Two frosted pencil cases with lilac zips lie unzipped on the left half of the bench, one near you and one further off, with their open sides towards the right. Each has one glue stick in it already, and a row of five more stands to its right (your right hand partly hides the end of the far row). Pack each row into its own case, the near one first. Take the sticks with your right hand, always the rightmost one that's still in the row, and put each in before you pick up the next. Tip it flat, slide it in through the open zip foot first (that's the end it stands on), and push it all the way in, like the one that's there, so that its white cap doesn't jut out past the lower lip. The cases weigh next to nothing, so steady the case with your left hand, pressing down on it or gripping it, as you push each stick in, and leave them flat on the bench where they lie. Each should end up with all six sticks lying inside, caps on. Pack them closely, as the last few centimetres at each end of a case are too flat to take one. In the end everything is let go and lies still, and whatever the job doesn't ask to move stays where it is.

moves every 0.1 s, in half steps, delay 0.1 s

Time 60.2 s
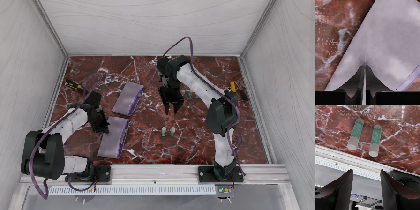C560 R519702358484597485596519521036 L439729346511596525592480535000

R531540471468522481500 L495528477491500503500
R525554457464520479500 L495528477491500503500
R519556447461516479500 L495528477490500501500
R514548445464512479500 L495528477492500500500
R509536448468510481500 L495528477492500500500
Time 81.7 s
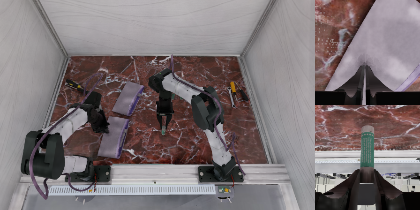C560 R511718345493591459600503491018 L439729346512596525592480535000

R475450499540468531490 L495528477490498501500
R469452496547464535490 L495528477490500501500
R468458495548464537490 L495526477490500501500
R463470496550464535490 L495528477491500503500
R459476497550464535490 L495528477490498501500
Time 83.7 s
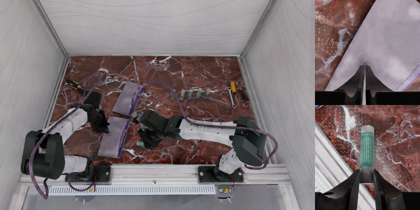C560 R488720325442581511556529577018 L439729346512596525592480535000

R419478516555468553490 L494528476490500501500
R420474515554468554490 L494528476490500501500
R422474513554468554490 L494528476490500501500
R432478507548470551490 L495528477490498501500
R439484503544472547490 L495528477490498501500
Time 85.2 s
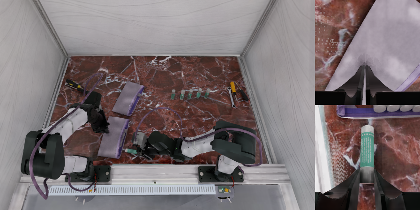C560 R477731321416553512518506598018 L439729346512596525592480535000

R483486494505494511490 L495528477490500501500
R485486495507494510490 L495528477490498501500
R485486495507496510490 L495528477490498501500
R485486495507496510490 L495528477490498501500
R484486498507496510490 L494528476491500503500
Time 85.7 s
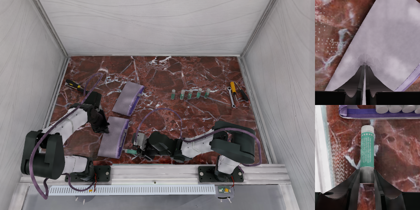C560 R477731320415551511517506598018 L439729346512596525592480535000

R486484500505496509490 L494528476490500501500
R489484503504498507490 L494528476490500501500
R490484504501500507490 L494528476490500501500
R491486503501500507490 L495528477490498501500
R494490503 L495528477490498501500
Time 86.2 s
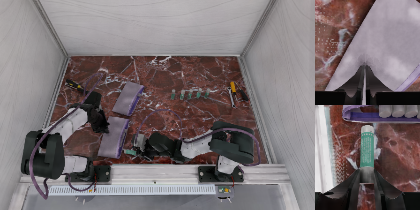C560 R475730320414549511515504599018 L439729346512596525592480535000

R496494501 L495528477490498501500
L494528476490500501500
L495528477490500501500
L494528476490500501500
L495528477490498501500
R486486502500500503490 L494528476490498501500
R470470503501498507490 L495526477490498501500
R463470505503498509490 L494528476490500501500
R456472506503498509490 L494528476490500501500
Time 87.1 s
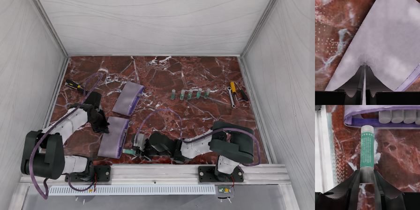C560 R474728320412547511514504599018 L439729346512596525592480535000

R456486506503498506490 L494528476490500501500
R460498505 L495528477490498501500
R463498513503502506490 L495528477490498501500
R464492523501504507490 L495528477490498501500
R451478530504504510490 L494528476490500501500
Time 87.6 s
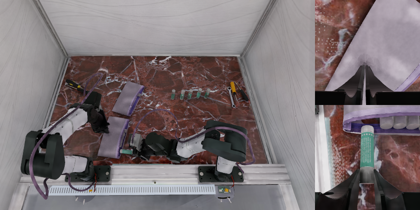C560 R470731320413547510514504599018 L439729346512596525592480535000

R442474532504504510490 L494528476490500501500
R437476532503504511490 L495528477490500501500
R435476534504504513490 L494528476490498501500
R443478529503502511490 L495528477490498501500
R447478525504502510490 L495528477490498501500
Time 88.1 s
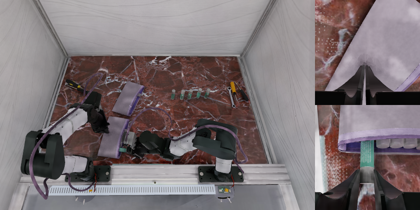C560 R463731323411545511514504599018 L439729346512596525592480535000

R456476520503502509490 L494528476490500501500
R463478519503502509490 L494528476490500501500
R477468513504502510518 L494528476490500501500
R490458510504502513518 L495528477490498501500
R501458507504502513515 L495528477490498501500
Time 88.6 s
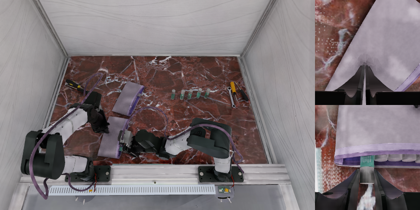C560 R459731325411543511514504599026 L439729346512596525592480535000

R513462505503502511500 L495528477490498501500
R528468501503502509500 L494528476490500501500
R535470502503504509500 L494528476490500501500
R531472504503504509500 L494528476490500501500
R524474505501504507500 L494528476490498501500
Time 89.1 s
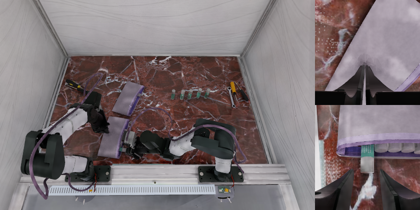C560 R463730323410542511514504599035 L439729346512596525592480535000

R499488501501500504472 L495528477490498501500
R477500497501498501472 L494528476490498501500
R466506499499498499482 L494528476490500501500
R459514503499498496500 L494528476490500501500
R447504506 L494528476490500501500
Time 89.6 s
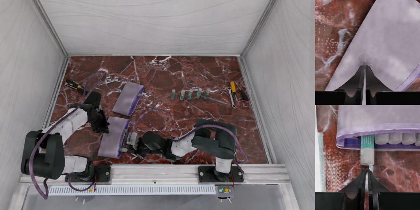C560 R464732323411543512515504599003 L439729346512596525592480535000

R443494507 L495528477490498501500
R447492506 L494528476490498501500
R453492506 L495528477490498501500
R467496503 L494528476490500501500
R477498502499500499500 L494528476490500501500
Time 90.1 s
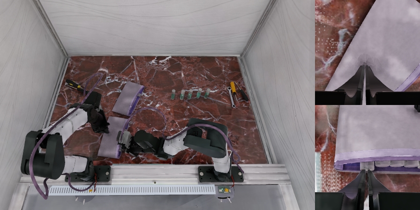C560 R456732325410543511514504599003 L439729346512596525592480535000

R503482506 L495528477490500501500
R521464511501504501500 L495528477490498501500
R539456510500502500500 L495528477490498501500
R556448507500502497500 L495528477490498501500
R565440510 L494528476490500501500
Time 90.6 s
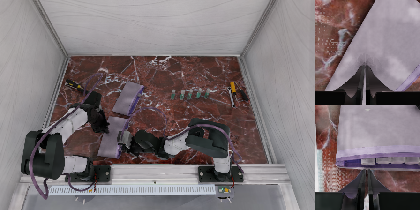C560 R459731324411543510513504599003 L439729346512596525592480535000

R569442509499502493500 L494528476490500501500
R566446503497500491533 L494528476490500501500
R561450500497500491533 L495528477490498501500
R543464496499500493524 L494528476490498501500
R530478491497498491500 L494528476490498501500
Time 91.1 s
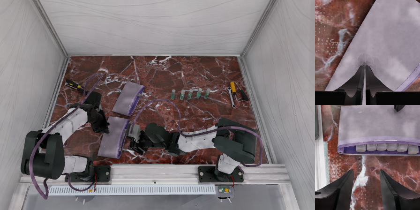C560 R468717326410541512515504599035 L439729346512596525592480535000

R520496492499498490500 L494528476490500501500
R516504493497500491500 L494528476490500501500
R511498497 L494528476490500501500
R508494500 L494528476490498501500
R507492502 L495528477490498501500
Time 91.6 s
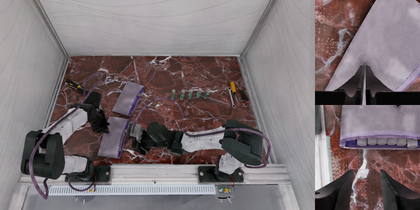C560 R471717325411544511514504599036 L439729346512596525592480535000

R507492502 L495528477490498501500
R506492500 L494528476490500501500
R504494502 L494528476490500501500
L494528476490500501500
L495528477490498501500
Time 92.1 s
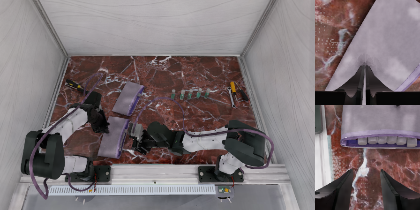C560 R471715325411544511514505599036 L439729346512596525592480535000

L495528477490498501500
L495528477490498501500
L494528476490500501500
R507500504493506498500 L494526476490500501500
R514500506484512498500 L492524477490500501500
R525496515473522498500 L492522477490498501500
R533492521466528499500 L492520477490498501500
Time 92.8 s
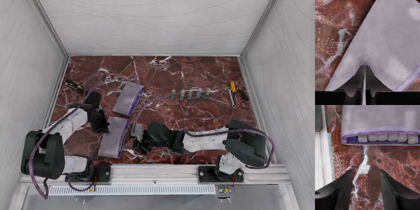C560 R473716325412546511516507598036 L439729346512596525592480535000

R542490527460534499500 L492518477490500501500
R547492527458538499500 L492516477490500501500
R554494528455540499500 L492512474489500503500
R559496530452540499500 L492510471487500501500
R566496534451542497500 L491500467486500502500
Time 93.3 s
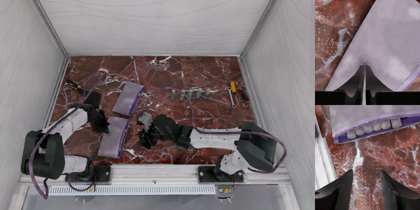C560 R480712331414548520536526590036 L439729346512596525592480535000

R568500532449540496500 L490490460483498502500
R570498530449538496500 L490462460483500502500
R567494530451538497500 L490436466486498502500
R564486533450538500500 L495426483494500500500
R560478537452536501500 L495430489500500500500
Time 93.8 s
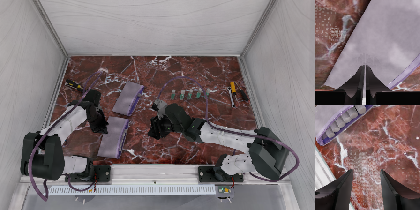C560 R493712339422555529557544569036 L439725344511597520592483536000

R558470541453536503500 L499454501
R558468544453536503500 L502468517496504501500
R561472541453536503500 L509480544496506501500
R564476541452534504500 L515492563496510501500
R540484522462522503500 L512502541494508500500
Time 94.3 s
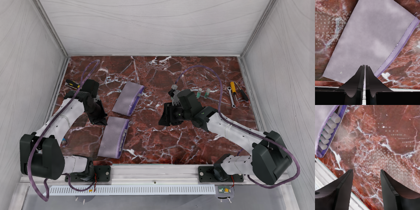C560 R509708350431564535573559536036 L440714351512596524592481534000

R536490521463520502500 L514506547496510501500
R538496522462520500500 L517506556497510500500
R535496525465518500500 L518504560499512499500
R544492535463522499500 L519510567497512500500
R542494532462522500500 L519512567497512500500
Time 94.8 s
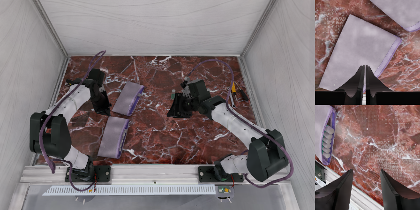C560 R519706357437570535577563512036 L443714363512597521593482531000

R537494528462520500500 L521510566499512499500
R544496532462522500500 L522514570497512500500
R544496530459522500500 L521516569496512498500
R540494528462520500500 L521514566496512498500
R544494532458522499500 L521518563494512500500
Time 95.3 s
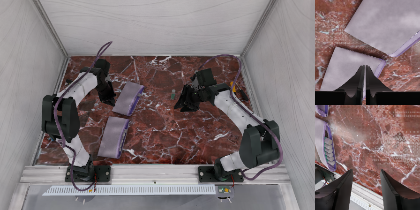C560 R529704365444577531578562489036 L447716379512597522595482526000

R547496532455524499500 L522520559492514500500
R540496525459520500500 L518516546492512500500
R547500527455524499500 L518520549492512500500
R552500528450526500500 L516520546490512498500
R539498521459522500500 L513516532492510500500
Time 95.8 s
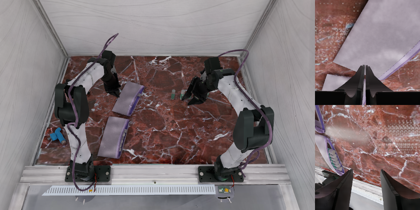C560 R538703374450583524576555466036 L451719394513597521596482521000

R546502525455524499500 L513516529493508498500
R548502518449526499500 L512516522493508498500
R560500537446532496500 L511510517494506497500
R571510540444538493500 L505510506496506498500
R555514511452528493500 L500510486492504500500
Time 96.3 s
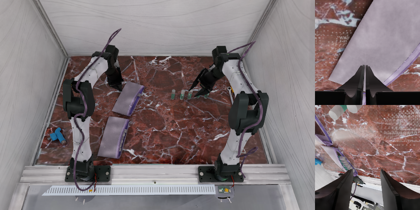C560 R548701385455588515569546444036 L453721404514596522597482518000

R552516506452530490500 L500508483492504500500
R554516507451532489500 L502508484492504500500
R544512508459528492500 L500508486493504498500
R553524519461536493500 L500506489494504500500
R556530516458542493500 L500506492
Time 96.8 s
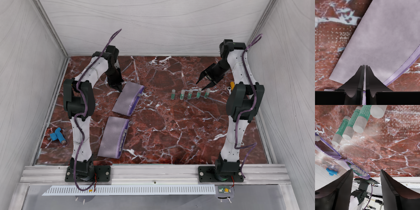C560 R558702393461592507559531426036 L453721403514597520597482517000

R556532524462550497500 L500506494
R553540524466554502500 L502504496
R534536501469542505500
R527534497470540506500
R518538496470538509500
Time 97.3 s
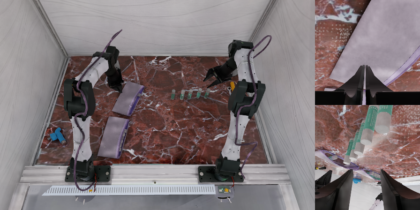C560 R568705398463593507538521410036 L453722402515597518597482516000

R516542496471534510500
R514548495470532512500
R513548493473530512500
R507544493474526511500
R503538492477522511500
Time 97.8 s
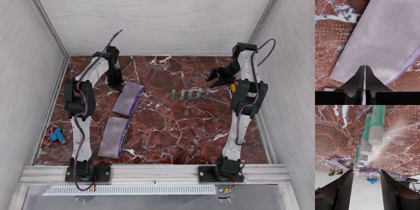C560 R572709399463593506521514403036 L453722402515597518597482516000

R503534492477520511500
R502538490477518511500
R502542487476516509500
R500538486477512508500
R498532486480510508500
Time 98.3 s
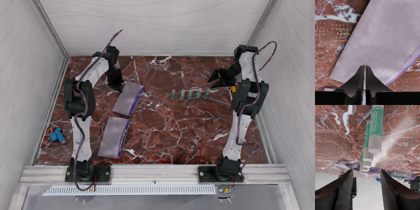C560 R573711400462592505513511401036 L453722402515597518597482516000

R496528484481508509500
R496524484483506508500
R496524484483506508500
R495524486483504508500
R493522484484504507500
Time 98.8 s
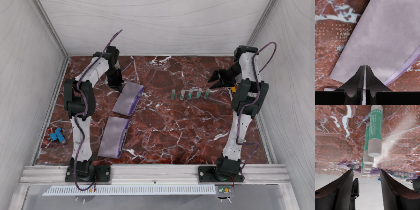C560 R574713400462592504510509401036 L453722402515597518597482516000

R495514486487502507500
R495500489493502504500
R497494494
R500494497
R500496500
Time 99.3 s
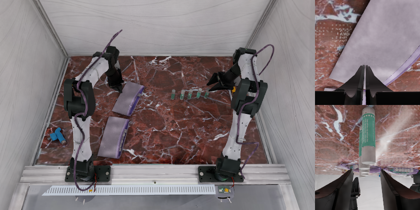C560 R573715398459591499508502400036 L453722402515597518597482516000

hold
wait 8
R503512506 L500506506
R504526510504500499500 L501514507504500499500
R504536507 L501522507
R503546503 L501526504
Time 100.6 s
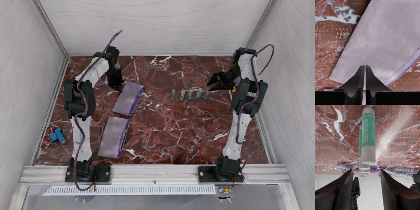C560 R573716399459591499508503400036 L453723402515597518597482516000

R501542499 L501518507501498499500
R501530501501500499500 L501514510
R503518503 L501514507
R503510503 L500520503
R501510499500500500473 L499522501
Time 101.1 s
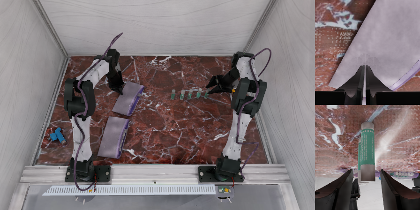C560 R573722398458591498508502400036 L453726402515597519597482516000

R500508497500500500473 L500520503
R500506494497500500481 L500518506
R499504493497500500492 L501520504
R499490490497500500492 L500520503
R499478487496500501492 L500522500
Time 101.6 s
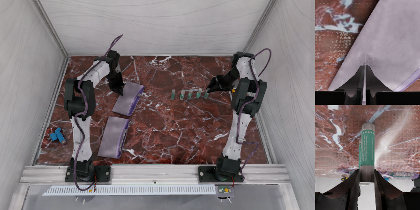C560 R573722398459591499508502400018 L453728402515597520597482516000

R499460487497498500490 L500520500
R500444492 L499520499
R501436507513488499490 L500516500
R500440514523480498490 L500516500
R495452518531472495490 L500516500
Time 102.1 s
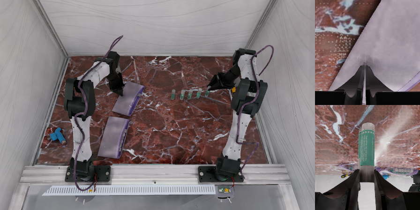C560 R573715399459591499509504401018 L453729402515597520597482516000

R489458524537466495490 L500516500
R479458533544460494490 L500514500
R473450547554458493490 L499514499
R458450551560454493490 L499514499
R448448552561454492490 L500514500
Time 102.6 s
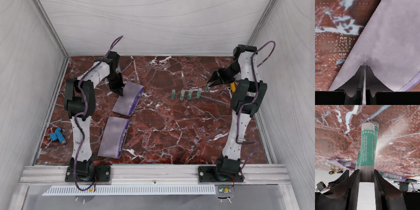C560 R572712402460591507526519405018 L454729402515597520597482516000

R436444546564454492490 L500512500
R430440539564454492490 L499512499
R421446525562454493490 L499512499
R419450519562452493490 L499512499
R419458510561452492490 L499512499
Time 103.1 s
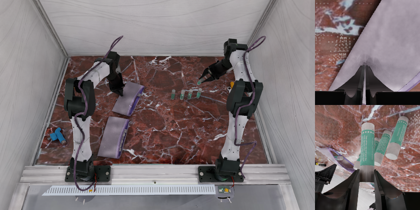C560 R561708407459589521549540423018 L454729402515597520597481516000

R419456508561454492490 L497512500
R424458503561454492490 L497512500
R426456498561456492490 L499512499
R431458497561456492490 L499512499
R434458494560456493490 L497512500
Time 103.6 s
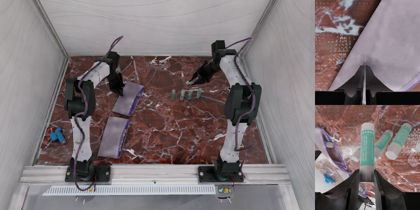C560 R547706402455584530567553448018 L454729402515597520597481516000

R437458494560456493490 L497512500
R438462495560458493490 L500512500
R438464495560458493490 L500512500
R438464498561458495490 L499512499
R438468504562458493490 L499512499
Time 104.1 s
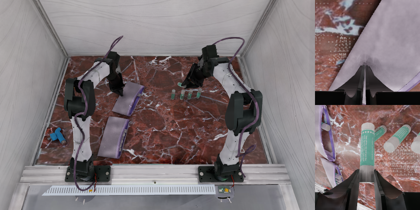C560 R536704397450579536578559478018 L454729402515597520597481516000

R439470505562460493490 L499512499
R437478510562460493490 L499512499
R437482510562460493490 L499512501
R436488514562460493490 L500512500
R434490515562458493490 L500512500
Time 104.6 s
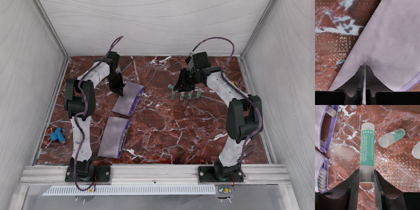C560 R525706393443572540581558510018 L454729402515597520597481516000

R433492516564458495490 L497512500
R433492516565458496490 L499512499
R433492516565458496490 L499512499
R430488516567456498490 L500512500
R429484521568456499490 L500512500
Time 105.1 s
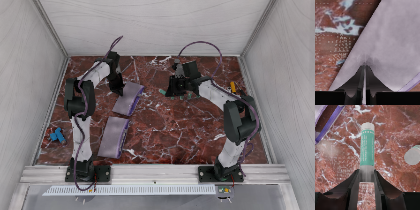C560 R514713390436566540576549542018 L454729402515597520597481516000

R430484522569456501490 L499512499
R431486524569456501490 L500512500
R433488522568454499490 L499512499
R434494521565454499490 L497512500
R439500517559456499490 L499512499
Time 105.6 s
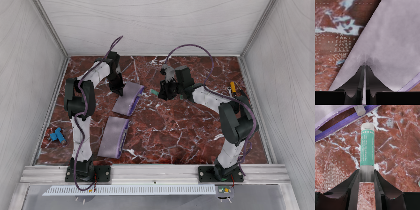C560 R504713391428556541563531571018 L454729402515597520597481516000

R445508508551460499490 L499512499
R450510503545464498490 L499512499
R462504503537472501490 L499512499
R466504502531476501490 L500512500
R470504501527480502490 L499512499
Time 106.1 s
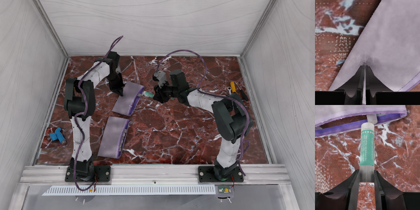C560 R498717391422552536549514586018 L454729402515597520597481516000

R472504499523482503490 L499512499
R473508495520484503490 L500512500
R475508494517484503490 L499512499
R476506495517486503490 L499512499
R478506494514488503490 L497512500
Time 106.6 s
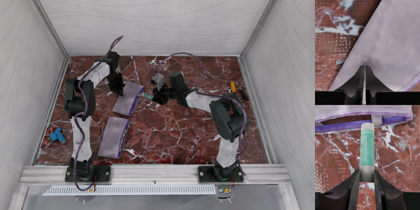C560 R496719390421551533543509590018 L454729402515597520597481516000

R478508494513488505490 L499512499
R479504495513490505490 L499512499
R482502498513492505490 L499512499
R483498500513492505490 L499512499
R482494501513492505490 L499512499
